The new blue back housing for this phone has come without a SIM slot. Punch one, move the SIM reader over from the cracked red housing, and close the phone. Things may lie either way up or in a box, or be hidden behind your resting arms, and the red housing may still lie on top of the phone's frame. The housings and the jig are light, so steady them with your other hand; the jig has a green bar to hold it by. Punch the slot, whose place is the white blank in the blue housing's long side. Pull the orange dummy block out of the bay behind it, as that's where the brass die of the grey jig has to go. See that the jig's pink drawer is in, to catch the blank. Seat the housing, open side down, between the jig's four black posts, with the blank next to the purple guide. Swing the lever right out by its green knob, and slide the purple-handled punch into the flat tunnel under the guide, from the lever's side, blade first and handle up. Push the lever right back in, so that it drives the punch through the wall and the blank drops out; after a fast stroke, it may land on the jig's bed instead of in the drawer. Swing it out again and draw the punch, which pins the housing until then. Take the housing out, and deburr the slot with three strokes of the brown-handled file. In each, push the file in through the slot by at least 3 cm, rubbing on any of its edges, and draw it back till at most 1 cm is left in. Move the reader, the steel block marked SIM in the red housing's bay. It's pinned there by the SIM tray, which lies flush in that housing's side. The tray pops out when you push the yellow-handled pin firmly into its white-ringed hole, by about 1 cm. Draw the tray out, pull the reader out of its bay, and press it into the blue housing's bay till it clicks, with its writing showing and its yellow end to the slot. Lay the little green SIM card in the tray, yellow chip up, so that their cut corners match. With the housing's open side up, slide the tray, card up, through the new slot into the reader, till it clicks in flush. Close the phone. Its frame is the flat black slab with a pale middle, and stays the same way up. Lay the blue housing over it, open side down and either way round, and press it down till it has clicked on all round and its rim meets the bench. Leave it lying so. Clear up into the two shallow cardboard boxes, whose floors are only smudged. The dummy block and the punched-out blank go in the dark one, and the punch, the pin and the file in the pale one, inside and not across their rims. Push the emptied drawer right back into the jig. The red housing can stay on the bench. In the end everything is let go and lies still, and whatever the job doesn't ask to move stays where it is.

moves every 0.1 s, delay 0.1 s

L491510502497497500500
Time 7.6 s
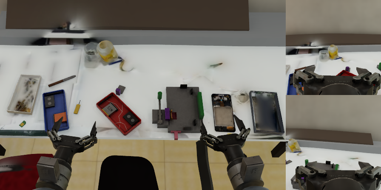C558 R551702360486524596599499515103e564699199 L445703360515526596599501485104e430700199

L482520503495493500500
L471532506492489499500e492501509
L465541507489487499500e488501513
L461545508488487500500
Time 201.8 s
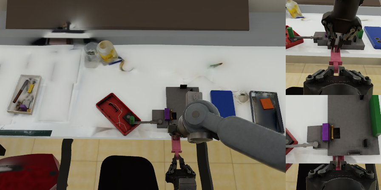C558 R522741361487595527599514497011e599643286 L523740342501553585600500499012e434684276

hold
R499501499
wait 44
R499500499
R499499499
hold
hold
hold
Re500493502
Re500493502
hold
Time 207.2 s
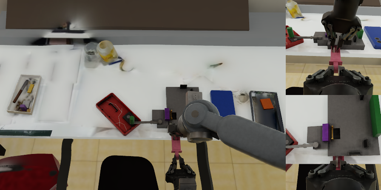C558 R522741361487595527599514497010e599641287 L523740342501553585600500499012e434684276

hold
hold
R499499500500500500495
R499499500500500500495
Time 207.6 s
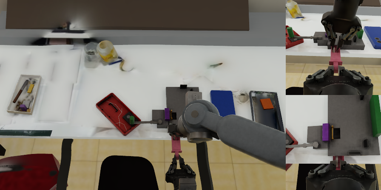C558 R522741361487595527599514497009e599641287 L523740342501553585600500499012e434684276

R500499500501500500495
R501499501501500500495
hold
R502500501
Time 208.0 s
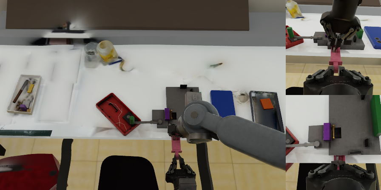C558 R521741360487595528599514497006e599641287 L523740342501553585600500499012e434684276

R502500501500500500504
hold
R502500501
R502500501
R502500501
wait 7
R500496500
R500493499
R499486499
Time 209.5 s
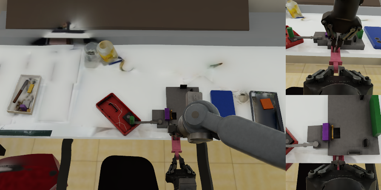C558 R522740360487595527599514497006e600640287 L523740342501553585600500499012e434684276

R498482500
R500483506
R502486510
R505491514e497487506
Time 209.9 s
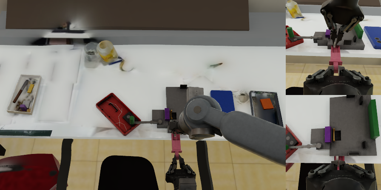C558 R522735361487595527599514497006e600638287 L523740342501553585600500499012e434684276

R505493516e496486507
R504497510
R501499504
hold
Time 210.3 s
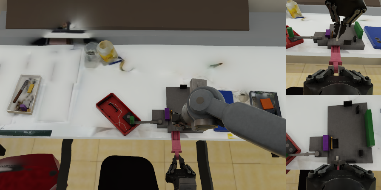C558 R524732366487595528599514497006e600634289 L523740342501553585600500499012e434684276

hold
hold
hold
hold
hold
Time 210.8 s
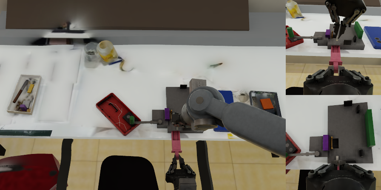C558 R524732366487595528599514497006e600634289 L523740342501553585600500499012e434684276

hold
R511490501500503500500
R523479502500506500500
R546481507500512500500
R558490509500516500500 Le499510487
R569498508500518499500 Le499512483
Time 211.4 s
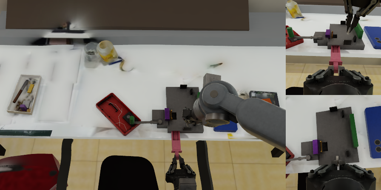C558 R536727367490595528598514486006e606631285 L524740342501553585600500499012e434685275

R568499508500518500500 L499502498
R569500508500518500500 L499502499
R570500509500519500500 L498501500
R570502508500519500500e515508480 Le499509487
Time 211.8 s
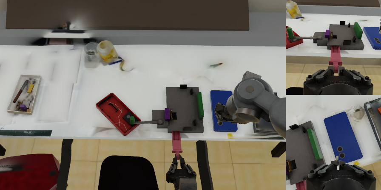C558 R563727369498596529591514462006e615630276 L524740342501553585600500499012e434688271

R571504508500518499500e513511481 Le499511484
R570510507499518500500 L499503506
R569513507499518500500 L499502515
R563514506500516499500 L498501520
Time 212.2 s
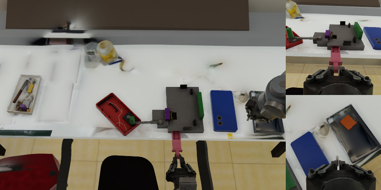C558 R590729372505596528579514440006e619632270 L524740344501553585600500499012e434690268

R556515506500515499500e500513495 L498500521e504503496
R534520504500509500500e497517498 L498500522e505504495
R516526501500504500500 L498502519
R503521499 L498502519
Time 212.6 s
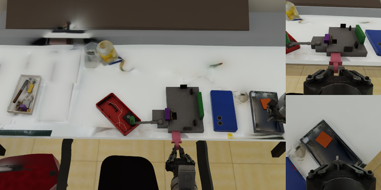C558 R608736374510596528569513429006e619636268 L524740352501553585600500498012e435690268

R502513499 L498501520
R503509499 L498500516
R502509499 L499500512e504501499
R501506499 L499501509e503502498
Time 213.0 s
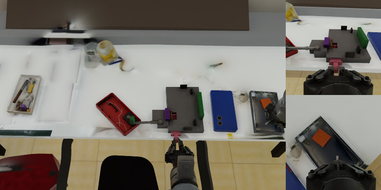C558 R608741373510596527568514428006e618638269 L524740359501553585600500499012e436689270

R501502499 L499502508
R501501499500501500522 L499501505
R501501499500501500522 L499500502
R501501499500500500517
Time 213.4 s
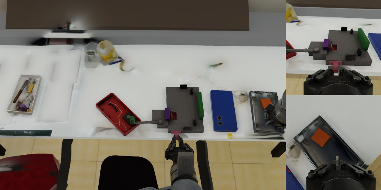C558 R608742374510596528568514428016e617639269 L524740361501553585600500499012e437689270

R502501498499500500505
R502502498
R502502498
R502502498
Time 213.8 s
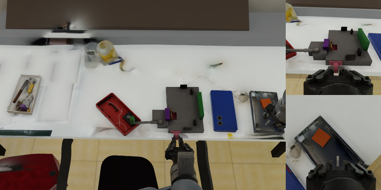C558 R608741374509596527568514428026e618639269 L524740361501553585600500499012e437689270

R502502498
R502502498
R502502498
R502502498
R501502498
R501501498
R501501498
R501501498
R501501498
R501501498
R501501499
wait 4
R501488499 L500500501
R501475500 L500500502
R498460503
R493452504
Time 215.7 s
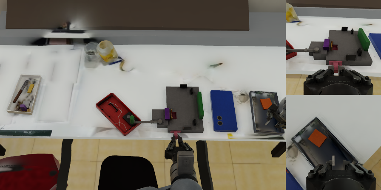C558 R610737371511596525567511427026e619637268 L524740361501553585600500499012e437689270

R493451501 L501500500500500500528
R492452501e508494490 L501500500500500500528
R492462502e505498492 L502500499500500499521
R492472502 L502500499500501499506
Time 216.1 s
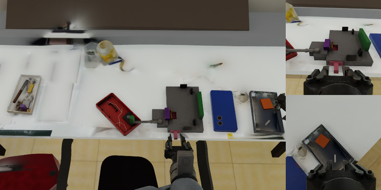C558 R609720370511596525567512427026e622633265 L523740362500553585600500500036e437689270

R495485502 L502500499
R496489506 L501501498
R497494505 L501492488
R497494504 L501483478
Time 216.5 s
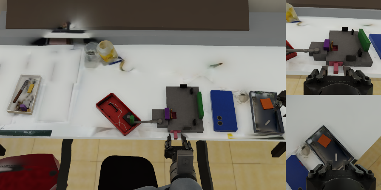C558 R609716369510596526568512427026e623632263 L523739361501553585600500499039e437689270

R497494504 L504472474
R497494505 L505465476
R497494505 L505467483e500507489
R497494505 L504473488e503509487
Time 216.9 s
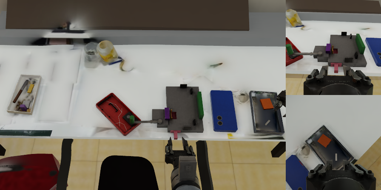C558 R609716369510596526568512427026e623632263 L523728354500553585600501499039e435690269

R497495505 L502488491
R497495505 L503495495
R497496503 L502500497
R497496503 L502500497
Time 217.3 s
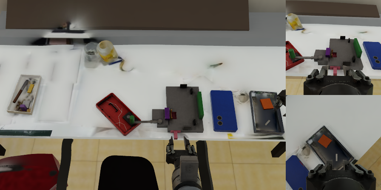C558 R609716370510596526568512428026e623632263 L523723351501553585600500499039e435691266

R497496503 L502500498
R498496503 L502500498
R498496503 L502500499
R498498502 L502500499
R499499501 L502500499
hold
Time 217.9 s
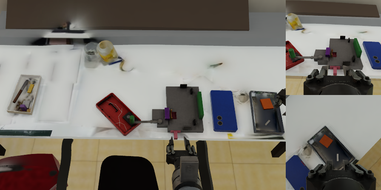C558 R608715370510596527568513428026e623632263 L523723351501553585600500499039e435691266

hold
hold
hold
hold
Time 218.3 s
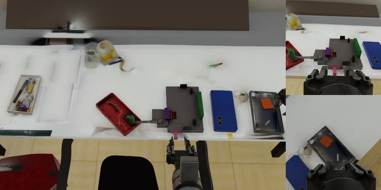C558 R608715370510596527568513428026e623632263 L523723351501553585600500499039e435691266

hold
hold
hold
hold
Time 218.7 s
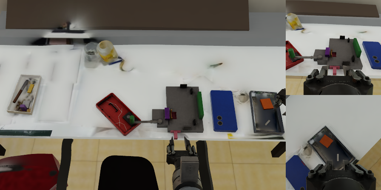C558 R608715370510596527568513428026e623632263 L523723351501553585600500499039e435691266

hold
hold
hold
hold
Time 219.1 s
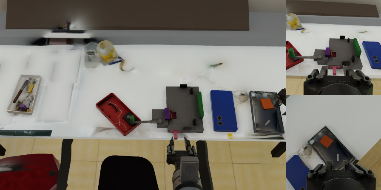C558 R608715370510596527568513428026e623632263 L524723351501553585600500499039e435691266

done
